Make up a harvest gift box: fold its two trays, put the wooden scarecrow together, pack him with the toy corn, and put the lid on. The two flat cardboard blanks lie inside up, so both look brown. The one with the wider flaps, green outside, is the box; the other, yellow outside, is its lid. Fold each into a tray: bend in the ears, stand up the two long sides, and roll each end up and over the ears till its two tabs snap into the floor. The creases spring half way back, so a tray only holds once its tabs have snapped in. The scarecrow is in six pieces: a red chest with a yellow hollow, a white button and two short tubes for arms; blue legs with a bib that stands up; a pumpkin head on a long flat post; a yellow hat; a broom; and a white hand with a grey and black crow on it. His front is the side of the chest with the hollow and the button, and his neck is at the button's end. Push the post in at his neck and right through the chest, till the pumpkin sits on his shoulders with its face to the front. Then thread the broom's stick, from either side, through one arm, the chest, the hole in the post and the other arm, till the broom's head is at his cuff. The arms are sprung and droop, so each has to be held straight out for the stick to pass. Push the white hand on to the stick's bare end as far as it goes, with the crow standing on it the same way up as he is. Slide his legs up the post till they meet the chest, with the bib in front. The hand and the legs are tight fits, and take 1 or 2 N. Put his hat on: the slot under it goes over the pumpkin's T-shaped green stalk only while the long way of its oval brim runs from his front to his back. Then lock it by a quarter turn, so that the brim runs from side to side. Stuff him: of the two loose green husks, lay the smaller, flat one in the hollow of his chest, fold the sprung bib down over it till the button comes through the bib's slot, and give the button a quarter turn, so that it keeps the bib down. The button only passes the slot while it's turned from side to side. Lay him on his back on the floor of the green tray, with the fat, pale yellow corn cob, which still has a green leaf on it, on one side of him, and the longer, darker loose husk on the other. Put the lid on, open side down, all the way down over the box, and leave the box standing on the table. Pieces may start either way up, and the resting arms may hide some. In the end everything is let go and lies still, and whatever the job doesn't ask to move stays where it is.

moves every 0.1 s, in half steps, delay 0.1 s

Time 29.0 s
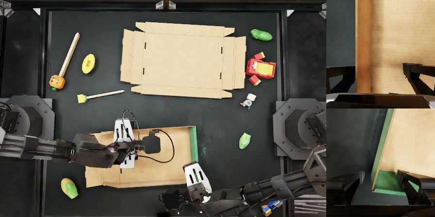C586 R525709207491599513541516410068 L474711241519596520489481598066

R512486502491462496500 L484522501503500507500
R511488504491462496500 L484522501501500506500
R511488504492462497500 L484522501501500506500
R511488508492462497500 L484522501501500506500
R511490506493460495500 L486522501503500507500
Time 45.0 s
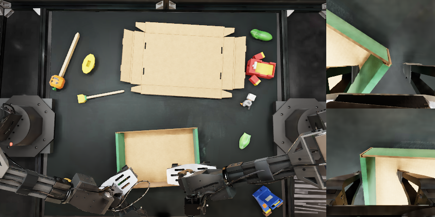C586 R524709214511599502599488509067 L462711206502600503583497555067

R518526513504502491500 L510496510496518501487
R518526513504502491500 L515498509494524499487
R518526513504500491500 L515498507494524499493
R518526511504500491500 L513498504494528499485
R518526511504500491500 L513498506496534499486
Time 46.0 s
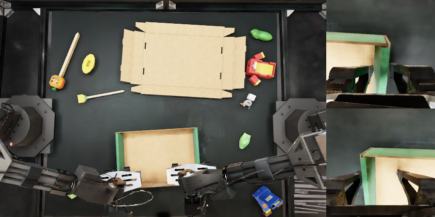C586 R524709214511599502599489509067 L465712210501600502600499509016

R518526511504500491500 L499494494496504499485
R518526513504500491500 L503494494496500497493
R518526513502502490500 L503494494496498497493
R518526513502502490500 L505494495496498497493
R518526511504500491500 L503494492
R518526511504500491500 L503494494
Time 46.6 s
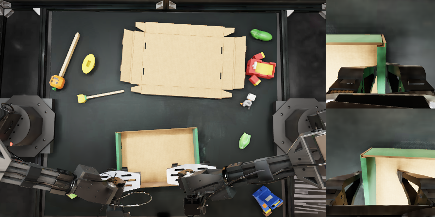C586 R524709214511599502599489509067 L464712210500600502600500507008

R518526511504500491500 L503494496
R518526513504502491500 L503494496
R518526513504500491500 L503494496
R518526513504500491500 L503496496
R518526511504500491500
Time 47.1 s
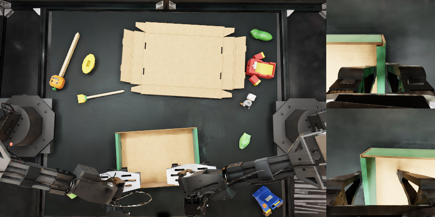C586 R524709214511599502599488509067 L464711210500600501600500508008

R518526511504500491500
R518526511504500491500
R518526513504502491500
R518526513502502490500
R513508508501500494500
R510488502500500500500
R510460502
R508434501
R506442503
R502436500
R500428500
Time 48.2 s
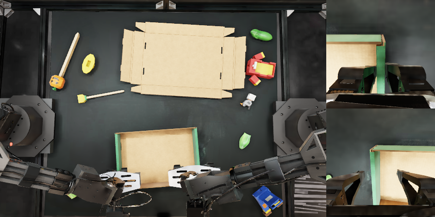C586 R525698214512599502599488509067 L464711210500600500600500508008

R500438500
R502468521502516500460 L512502478500508500493
R505490541504532501460 L524502456500514500493
R504500556506542501460 L529506440500518502493
R508508567506546499466 L528508434500520502493
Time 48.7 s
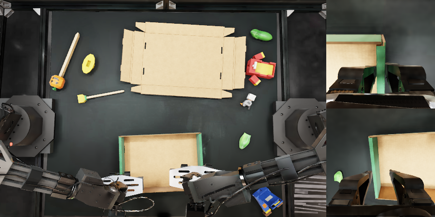C586 R525690218511599502599489494023 L468710204501600500600499502008

R510510567506546499478 L518508456500514502493
R511510565506544501495 L508508479500508502493
R511510563506544501500 L501508494502502502523
R511512563504546501500 L498508498502500502523
R511512561504546501500 L498496498502500502516
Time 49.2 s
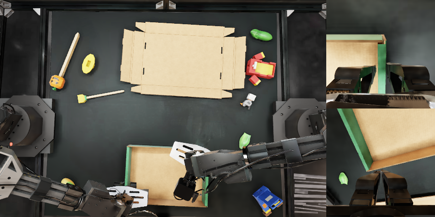C586 R526691231510600502591492459000 L471711199501600500600499497028

R513514561504546499500 L498484498
R513514561506544499500 L498458498
R511516561506544499500 L499436496
R511516561504544499500 L503418496
R511516561504546501500 L503414494
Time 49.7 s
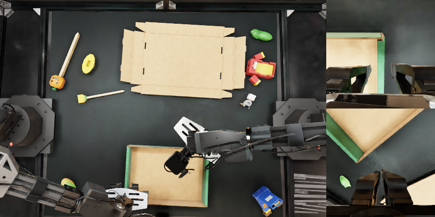C586 R527692243509600502572495430000 L470702199499600501600501497029

R513516561504546501500 L511440520501488492526
R512514559504544501500 L519466544506474487526
R514516559504544499500 L523484563509464485514
R514516559504546499500 L521492577511460486500
R514516559504546499500 L520496579511460486500
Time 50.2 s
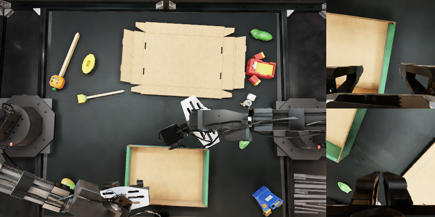C586 R529694255508600502543498410000 L474694207507600506599493515055

R514516559506546501500 L521494577509462485500
R514518559504546501500 L521496577509462483500
R514518557504544501500 L521494577509462483500
R514516559504544501500 L519494577509462483500
R514518557504544499500 L519496577507462483500
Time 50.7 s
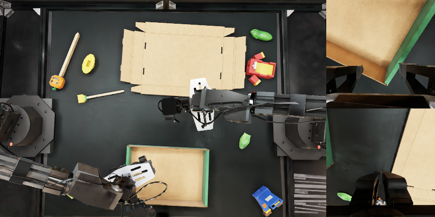C586 R530696266506600502508502400000 L480693223516598516588479542055

R516520558504546499500 L521496577507462483500
R516522560504546501500 L520496579507462483500
R516524560502544500500 L520496579507462481500
R516526558502544498500 L518496578507462481500
R518526558502546498500 L520500579507462483500
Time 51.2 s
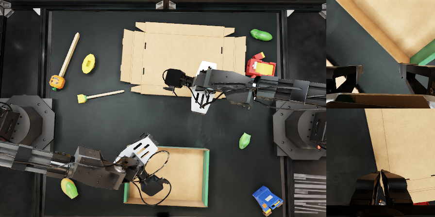C586 R531697279503600503473504404000 L485692239523594526568466565055

R514526557504544499500 L520506581507462483500
R512524559504544501500 L519514585507462483500
R511524561504544501500 L519524585507462485500
R511522561504544501500 L519530587506462487500
R509522565504544503500 L519532587506462487500
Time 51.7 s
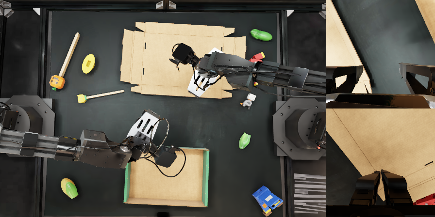C586 R533700290502600505441505419000 L491693257526589537541455580055

R506518544502528500500 L512522557506476491500
R509518542502528500500 L516516556506478489500
R508520546502534502500 L522516561504474487500
R505518540502526502500 L519516552504478489500
R509518540502526500500 L517514554504480489500
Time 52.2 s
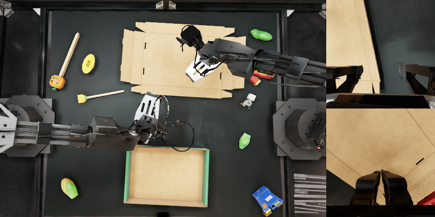C586 R534702299501600506423504436000 L493697270525586545519450585055

R506518536502524500500 L516514546504482489500
R506516534502522500500 L519512544504482489500
R508516534502520500500 L515512543504484491500
R508514526502514498500 L511508530501488494500
R506514523502512498500 L507504516501494496500
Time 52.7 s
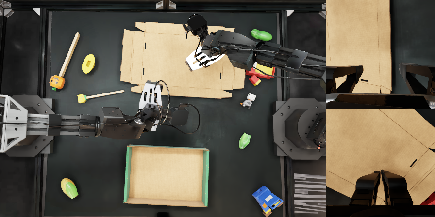C586 R535703305500600507414504449000 L496699278526583549506448585055

R506514523502512500500 L505502507
R506514525502514500500 L503502505
R508516526500516500500 L503502505
R508516526500514498500 L503502505
R508516524500514498500 L503500505
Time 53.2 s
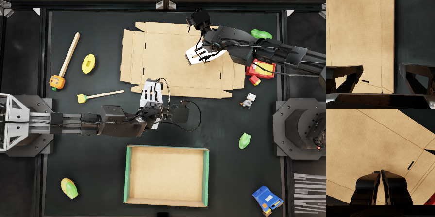C586 R535703308499600508409503458000 L496699278526583549505448585055

R508514522500510498500 L499502504
R505512515
R506512511
R505512509
R505512509
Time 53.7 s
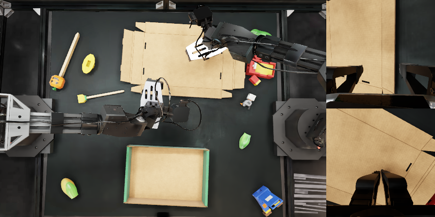C586 R535703310499600508408502461000 L497699279526583550504448585055

R507512507
R505508505
R503504505
R502504502
hold
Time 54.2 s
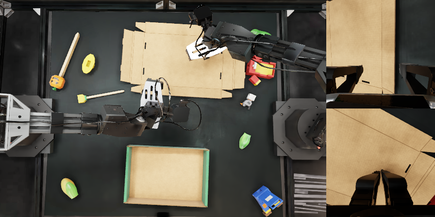C586 R536705311500600508408503462000 L497699279526583550504448585055

hold
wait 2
R498516502 L500518502
R493532505502500502500 L499538504
R500542498498500500500 L497552508
R512542490496500497500 L492558509
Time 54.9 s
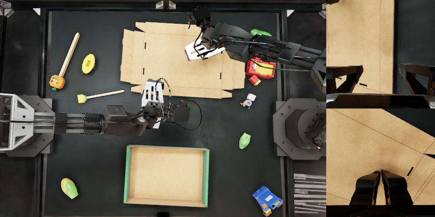C586 R534709312499600509408503461000 L498703279527583549503448585055

R522540482491502492500 L492540523
R527538476490502490500 L492522533
R526536478492502490500 L492500531
R524532480492500490500 L493488519
R524534480492502490500 L496480513493502503500
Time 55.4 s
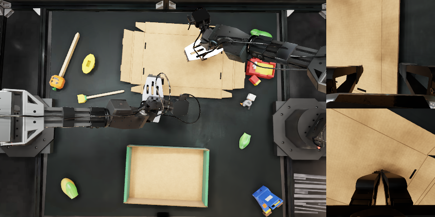C586 R535710311499600509408502462000 L497708284526583549504448585055

R524534478492500490500 L497474518486500501500
R526534480492500490500 L503470527472498499500
R524534480492500490500 L506474534464496498500
R524534478492500490500 L507478542458494497500
R524534480492500490500 L506484548456494496500
